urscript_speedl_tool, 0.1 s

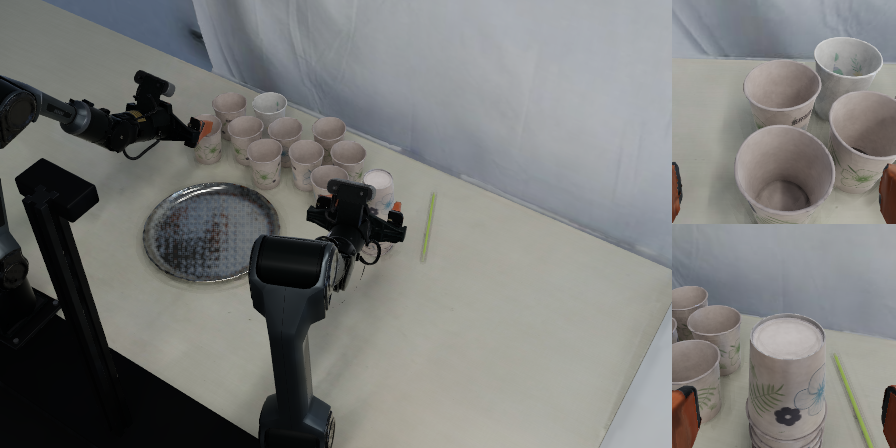R 55 1041 1037, 29 29 91, 95 -1 -30, 93. L -290 1080 1312, 48 47 74, 84 -1 -54, 96. Camera 1215, 0 72 69, 100 0 0

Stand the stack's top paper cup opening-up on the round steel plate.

speedl(in_tool([0.015, -0.004, 0.016, 0.00, 0.00, 0.00]), a=5) # right
rq_move(14) # right
speedl(in_tool([0.000, 0.000, 0.000, 0.00, 0.00, 0.00]), a=5) # left
rq_move(9) # left
